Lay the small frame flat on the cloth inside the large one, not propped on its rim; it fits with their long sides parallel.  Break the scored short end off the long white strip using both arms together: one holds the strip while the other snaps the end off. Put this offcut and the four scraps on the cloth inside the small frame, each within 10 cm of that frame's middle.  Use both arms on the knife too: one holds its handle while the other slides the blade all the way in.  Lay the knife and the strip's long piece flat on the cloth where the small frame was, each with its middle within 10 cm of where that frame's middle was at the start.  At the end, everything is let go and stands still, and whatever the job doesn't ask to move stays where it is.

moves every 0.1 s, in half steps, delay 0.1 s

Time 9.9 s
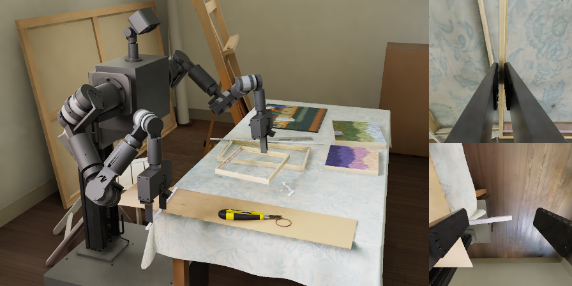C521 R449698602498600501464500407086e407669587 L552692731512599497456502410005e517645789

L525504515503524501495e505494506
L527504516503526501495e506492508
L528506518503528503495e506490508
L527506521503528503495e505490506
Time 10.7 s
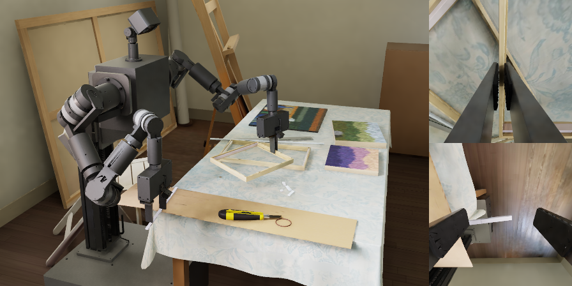C521 R449698602498600501464500407086e407669587 L563695739507600497423503436005e519641792

L529506524499532503495e507490510
L527506525499534503495e506488508
L525506526499534503495e506490508
L524506524498532501495e506490508
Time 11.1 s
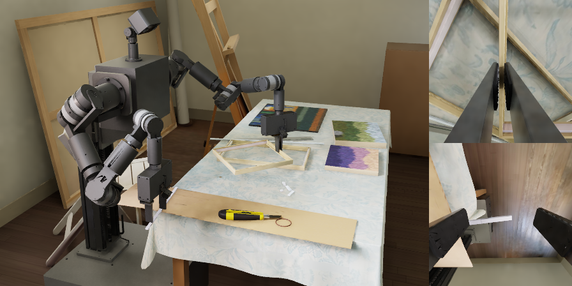C521 R449698602498600501464500407086e407669587 L569696745503600495408501462005e521639794

L522506525498532501495e505490511
L520506524496532502495e506488508
L519504522496532502495e504490509
L519506522496530502495e505488506
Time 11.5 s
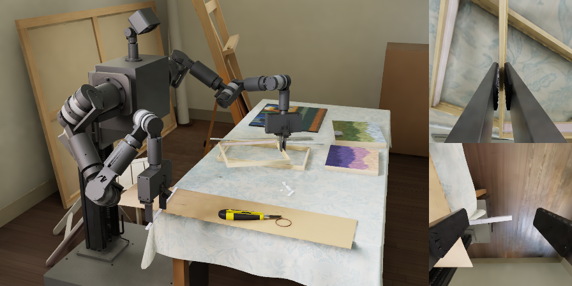C521 R449698602498600501464500407086e407669587 L574698750500600493401499487005e522637796

L516504521496528500495e503492507
L514504520496526500495e504494509
L513506518497524499495e503490507
L512504517497522499495e502492505
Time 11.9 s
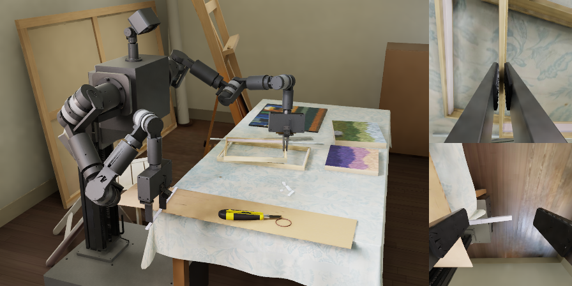C521 R449698602498600501464500407086e407669587 L577699755498599490400499509005e523635797

L509504516496520500495e502492504
L508504514496516500495e502492504
L508502512498514501495e503492501
L506500508498512501495e503492501
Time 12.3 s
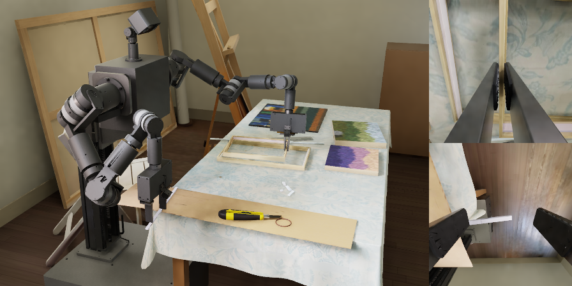C521 R449698602498600501464500407086e407669587 L579700758497599488403500524005e523633799

L504500505497508499495e502500504
Le500504504
Le501500502
hold
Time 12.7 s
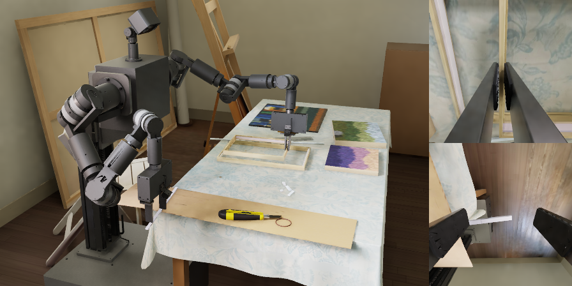C521 R449698602498600501464500407086e407669587 L580700759496599487404500528005e523632799

hold
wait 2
L501508502
L502514504
L500512504
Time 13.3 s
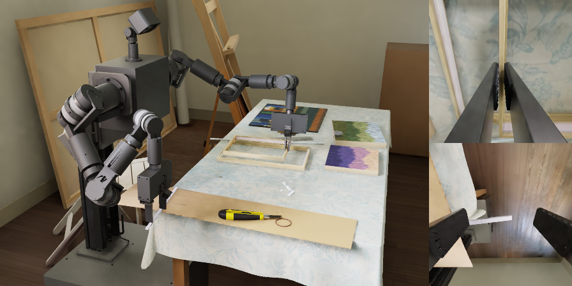C521 R449698602498600501464500407086e407669587 L580701759496599487404500529005e523633799

L499510503
L501512502
L501510502
L501508502
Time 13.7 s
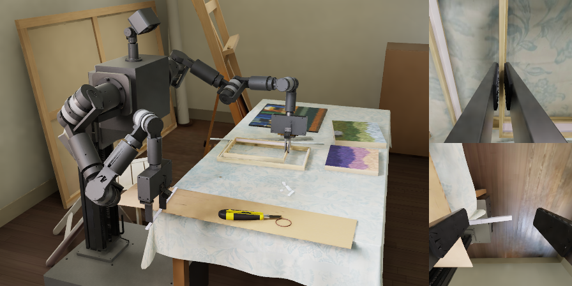C521 R449698602498600501464500407086e407669587 L580704760496599487404500529005e523634799

L501506502
L501504502
L501506502
L500506500
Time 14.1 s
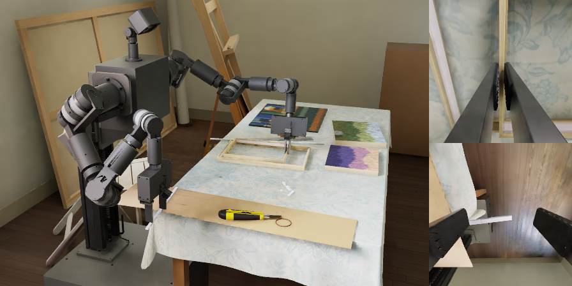C521 R449698602498600501464500407086e407669587 L580705760496599486404500529005e523634799

L500506500
L500506500
L500504500
L500504500
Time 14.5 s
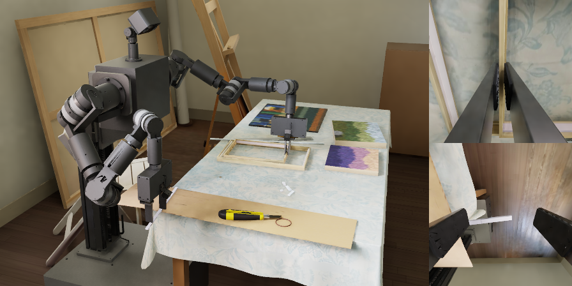C521 R449698602498600501464500407086e407669587 L580706760496599486404500529005e523635799

L500506500
L500504500
L500504500
L500504500
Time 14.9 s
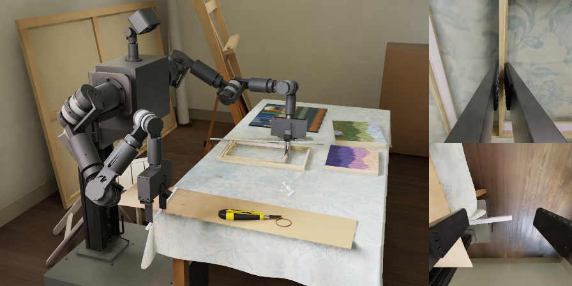C521 R449698602498600501464500407086e407669587 L581707760496599487404500528005e523635799

L500506500
L500504500
L501504502
L501504502
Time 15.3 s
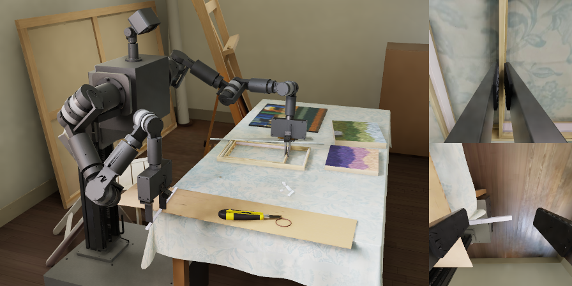C521 R449698602498600501464500407086e407669587 L581708760496599487404500528005e523635799

hold
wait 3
L500500500500500500540
L500498500500500500540
L500476500500500500533
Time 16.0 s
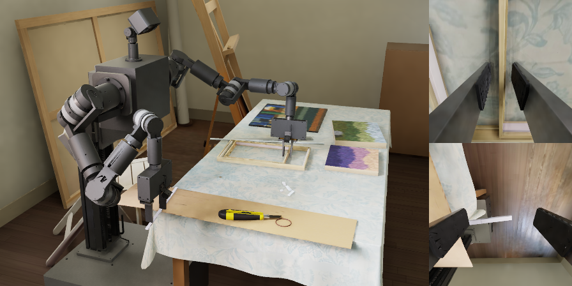C521 R449698602498600501464500407086e407669587 L581708760496599487404500528035e523635799

L499458498500500500514
L502438499
L500424500
L500416500
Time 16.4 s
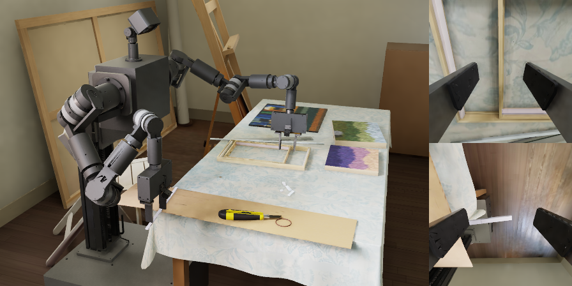C521 R449698602498600501464500407086e407669587 L580698760496599487404500529058e524631799

L500414500
L502424499
L501434497
L500464500
